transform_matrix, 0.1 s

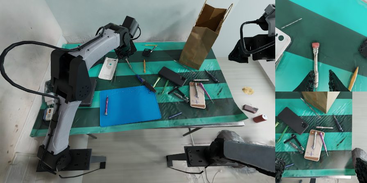R 283 -353 309, 48 0 -88, 2 -100 2, 94. L 523 53 79, 47 -3 -88, 36 -91 23, 21. Camera -5 14 609, 48 -3 -88, -3 -100 1
right matrix: 0.878 0.022 0.478 0.283 0.027 -1.000 -0.003 -0.353 0.478 0.015 -0.878 0.309; gripper: 0.094
left matrix: 0.805 0.360 0.471 0.523 0.424 -0.905 -0.033 0.053 0.415 0.227 -0.881 0.079; gripper: 0.021

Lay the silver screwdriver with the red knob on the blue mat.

right matrix: 0.878 0.022 0.478 0.283 0.026 -1.000 -0.003 -0.353 0.478 0.015 -0.878 0.309
left matrix: 0.815 0.375 0.441 0.520 0.424 -0.906 -0.014 0.063 0.394 0.198 -0.897 0.071; gripper: 0.022
